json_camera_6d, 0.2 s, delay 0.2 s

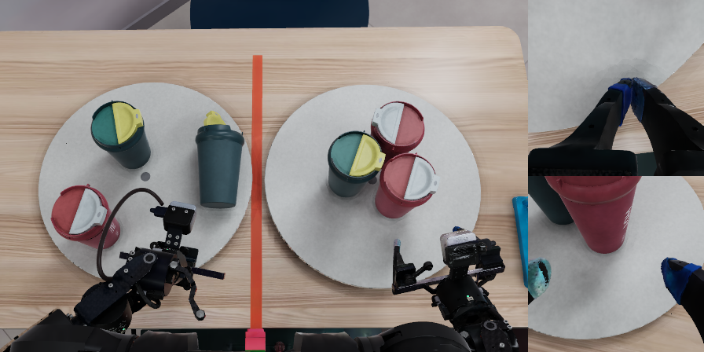R 257 96 863, -17 -63 76, 98 -19 7, 90. L -137 146 934, 7 9 99, 98 18 -8, 0. Camera 964, -1 -34 -94
{"right": {"position": [0.257, 0.096, 0.863], "rotation": [-0.101, -0.755, -0.647, 0.980, -0.188, 0.066], "gripper": 0.090}, "left": {"position": [-0.137, 0.146, 0.934], "rotation": [0.189, -0.979, 0.072, 0.980, 0.183, -0.082], "gripper": 0.000}}

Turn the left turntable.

{"right": {"position": [0.257, 0.096, 0.863], "rotation": [-0.102, -0.756, -0.646, 0.980, -0.188, 0.065], "gripper": 0.091}, "left": {"position": [-0.166, 0.159, 0.930], "rotation": [0.190, -0.978, 0.081, 0.980, 0.184, -0.078], "gripper": 0.000}}
